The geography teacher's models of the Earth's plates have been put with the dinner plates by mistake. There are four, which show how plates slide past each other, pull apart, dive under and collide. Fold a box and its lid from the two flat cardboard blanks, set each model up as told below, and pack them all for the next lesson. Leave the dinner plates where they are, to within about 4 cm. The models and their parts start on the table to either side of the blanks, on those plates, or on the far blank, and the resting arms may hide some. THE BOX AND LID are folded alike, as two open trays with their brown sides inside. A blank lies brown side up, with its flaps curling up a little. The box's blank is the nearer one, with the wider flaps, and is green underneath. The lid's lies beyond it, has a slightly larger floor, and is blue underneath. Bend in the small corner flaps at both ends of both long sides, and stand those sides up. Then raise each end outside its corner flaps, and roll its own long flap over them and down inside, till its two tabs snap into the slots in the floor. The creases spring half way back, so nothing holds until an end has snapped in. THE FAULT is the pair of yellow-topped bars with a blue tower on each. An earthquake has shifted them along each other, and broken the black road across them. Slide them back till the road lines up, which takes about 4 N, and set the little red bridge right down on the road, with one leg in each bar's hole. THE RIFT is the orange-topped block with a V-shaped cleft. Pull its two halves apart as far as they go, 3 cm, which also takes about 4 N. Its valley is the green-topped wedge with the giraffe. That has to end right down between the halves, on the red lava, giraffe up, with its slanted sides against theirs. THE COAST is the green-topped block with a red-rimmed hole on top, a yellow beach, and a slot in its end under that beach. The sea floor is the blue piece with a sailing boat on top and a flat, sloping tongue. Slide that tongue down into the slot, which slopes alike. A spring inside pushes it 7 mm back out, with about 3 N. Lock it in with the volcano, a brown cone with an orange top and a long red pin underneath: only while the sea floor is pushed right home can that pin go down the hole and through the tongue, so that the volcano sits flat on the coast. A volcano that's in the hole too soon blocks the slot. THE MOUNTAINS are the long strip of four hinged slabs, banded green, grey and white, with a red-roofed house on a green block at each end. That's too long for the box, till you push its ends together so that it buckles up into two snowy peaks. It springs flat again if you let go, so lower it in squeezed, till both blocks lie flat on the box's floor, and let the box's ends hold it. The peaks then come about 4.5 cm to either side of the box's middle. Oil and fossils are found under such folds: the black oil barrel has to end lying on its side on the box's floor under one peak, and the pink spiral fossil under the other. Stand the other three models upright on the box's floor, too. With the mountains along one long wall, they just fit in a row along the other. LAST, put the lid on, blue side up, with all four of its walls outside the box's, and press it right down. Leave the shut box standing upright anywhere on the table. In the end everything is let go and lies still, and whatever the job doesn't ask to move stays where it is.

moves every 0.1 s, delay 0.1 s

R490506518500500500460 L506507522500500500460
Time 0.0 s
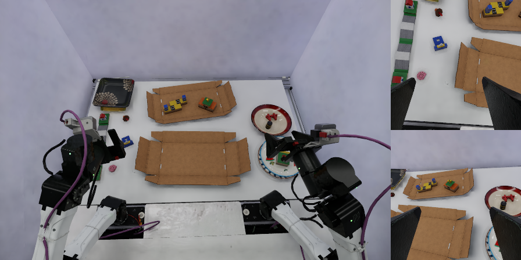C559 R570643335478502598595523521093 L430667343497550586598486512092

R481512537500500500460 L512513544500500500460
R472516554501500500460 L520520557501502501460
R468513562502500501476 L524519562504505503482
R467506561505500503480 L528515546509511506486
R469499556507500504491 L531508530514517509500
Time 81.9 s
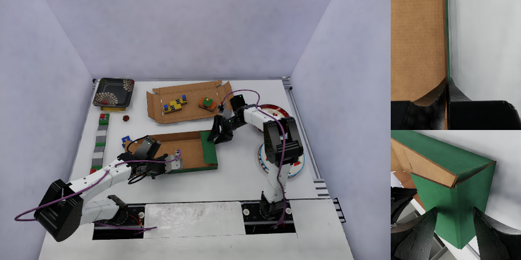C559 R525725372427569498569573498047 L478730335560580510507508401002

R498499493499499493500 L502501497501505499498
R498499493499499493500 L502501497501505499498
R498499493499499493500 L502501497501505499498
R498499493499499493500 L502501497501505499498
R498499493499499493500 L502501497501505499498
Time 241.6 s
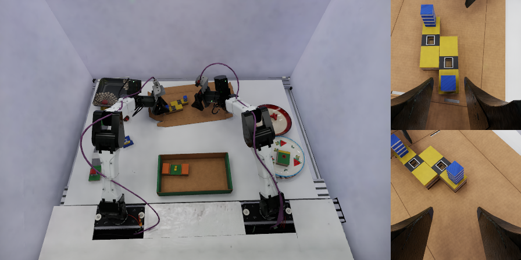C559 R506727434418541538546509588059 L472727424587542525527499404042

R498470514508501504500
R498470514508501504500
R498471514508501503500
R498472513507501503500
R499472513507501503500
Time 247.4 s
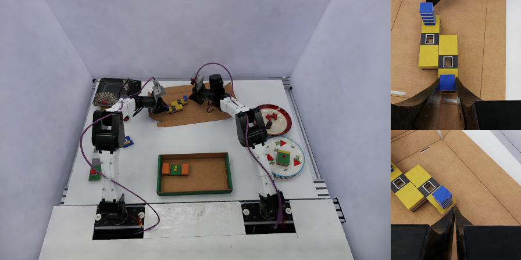C559 R499729443416535542546505589000 L472728424587542525528499404018

R494498497
R491498496 L501499501
R489498496 L502499501
R489498496 L503499502
R489497496 L505499502
R489497496 L507499503
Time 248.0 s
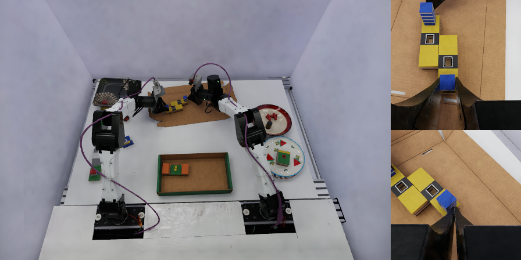C559 R496729442417535543547505588000 L472727424587542525528499404018

R486497495 L508499503
R484496494 L509500504
R481496492 L511500504
R479495490500497501500 L512500504
R476495489500496501500 L513500504
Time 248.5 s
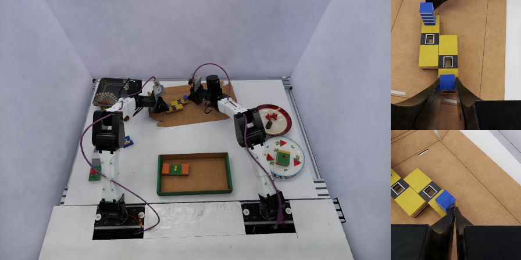C559 R496729443419536546550504586000 L473727424587543525529497404018

R474495487500495502500 L514501504503502500490
R471494486500494502500 L516501505503502500490
R472494485499493502500 L516501504503502499490
R472494484499493503500 L515501503503502499490
R471494483499492503500 L514502503503503499490
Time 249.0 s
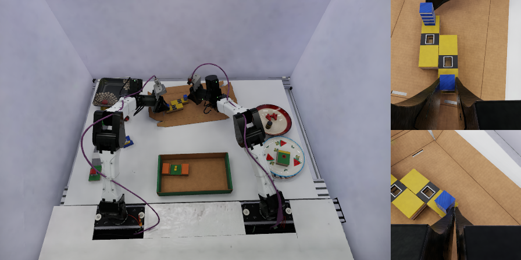C559 R497730444421537548553503585000 L473727425586544526531497405018

R471494483499491503500 L514502503504503499490
R471494483500491503500 L514502503504503499490
R471494483500491503500 L514502502504503499490
R471494483500491503500 L514502502504503499490
R471494482500491503500 L514502502504503499490
R471494483500491503500 L514502502504503499490
R472494483500491503500 L514502502504503499490
R472494482500491503500 L513502502504503499490
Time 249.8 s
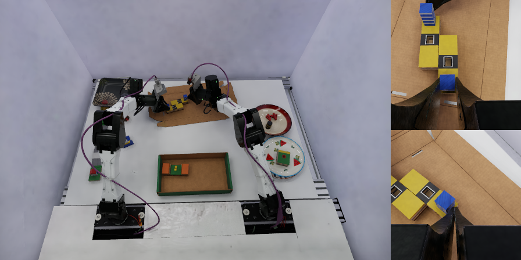C559 R497730444421537549554503584000 L474727425586544527531498405018

R471494482500491503500 L511502502503503498490
R471494482500491503500 L508502501502503498490
R471494482500491503500 L506502500502503497490
R471494482500491503500 L505502500502503497490
R471494482500491503500 L506502500502503497490
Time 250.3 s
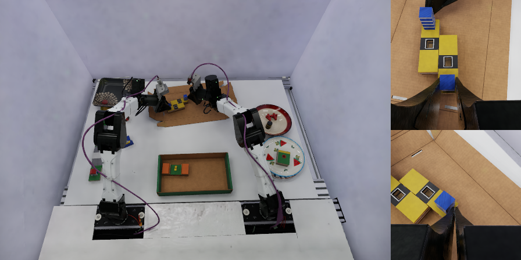C559 R496730444421538549554503584000 L475727426585545527531499405018

R473494483500491503500 L505502500502503497490
R479495486499492503500 L504502500502503497490
R487495491499494503500 L503502501502503497490
R496496496499495503500 L502502501502503497490
R500497498499496503500 L501502501502502497490
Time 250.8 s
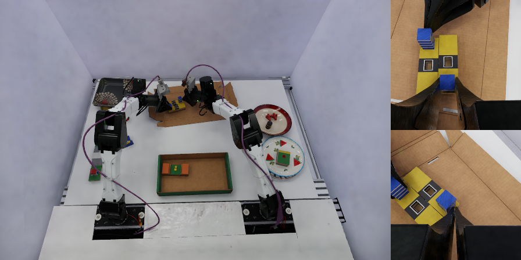C559 R489729440419537545550503587000 L476727425585545526530499405018

R500497498499496502500 L501502501502502497490
R500497498499496502500 L501502501501502497490
R500497498499497502500 L501502501502502497490
R500498498499497502500 L501502501501503497490
R501498498499497502500 L501502501501503497490
R508497500499497502514 L501502501501502497490
R515496502499497502507 L501502501501502497490
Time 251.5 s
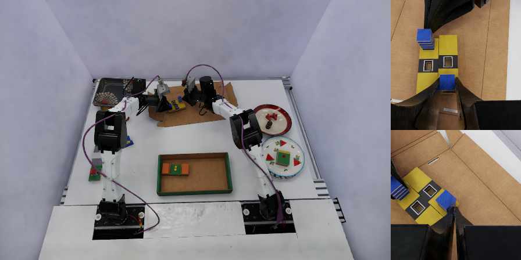C559 R489729440419537545549503587001 L476727426585545527530499405018

R522482500499497502506 L501494500501502497490
R528470498499497502500 L501486501501503497490
R540457496496502500500 L502480498501502497490
R550444493494508498500 L502473496501502497490
R566447488490517496500 L505474487501502497490
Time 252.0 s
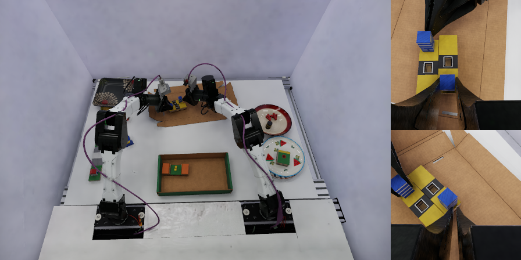C559 R492725437416537540546508588004 L479726425586545525528499404018

R581455486487525494500 L507473478501501497490
R597477486483532491500 L509477467
R609497490480537488500 L511483462502500498490
R614511490477540487500 L513488464
R614516486475541486500 L513493467503498500490
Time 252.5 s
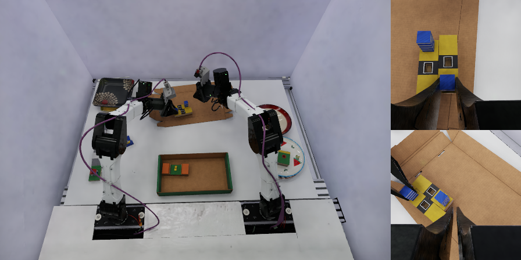C559 R511710428428547551565517574004 L487721410588544520523497403018

R612514481475540486500 L511495469503496500490
R611510477476539486500 L510495470503496500490
R612509473477538486500 L510494471503495500490
R613510469477538485500 L511493473504495500490
R613514466477537485500 L511494473504495500490
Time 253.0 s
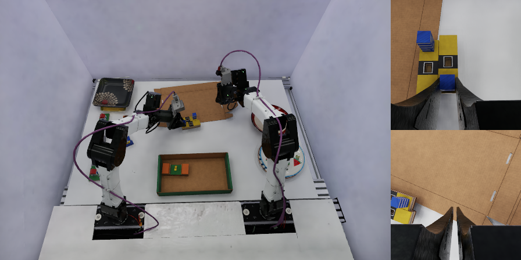C559 R539710421454567558588524541004 L497721392588545517521496402018

R611516462477536485500 L511495474504495500490
R610518459476535486500 L507500480504494500490
R609517456476534486500 L503505488503494500490
R608515454476534486500 L498510498503493500490
R607512452477533486500 L494514504503493500490
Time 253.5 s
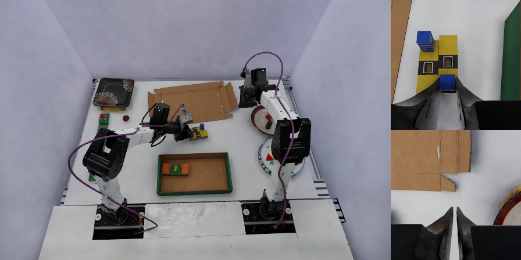C559 R567714412480583551598520505004 L505722379588545516519497402018

R605507452477533486500 L491514508503493500490
R604503452478532486500 L490514510503494500490
R581499462483524488500 L490514511502495500490
R557501470487517490500 L490517511501495500490
R538506474489511492500 L489518509500495501490
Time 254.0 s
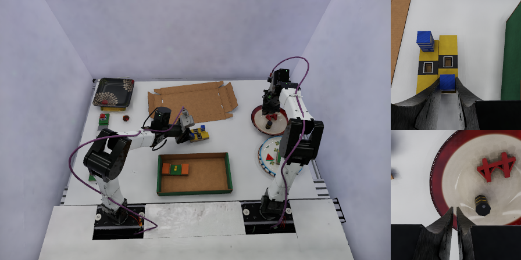C559 R591713403501592540596511474004 L506723379588543519521500402018

R527507477490507493500 L488520508499495501490
R527506480492507493500 L488518507499496502490
R527506481492506493500 L488516507499496502490
R527506482492506494500 L488516507499496502490
R526506482492506494500 L488516507499496502490
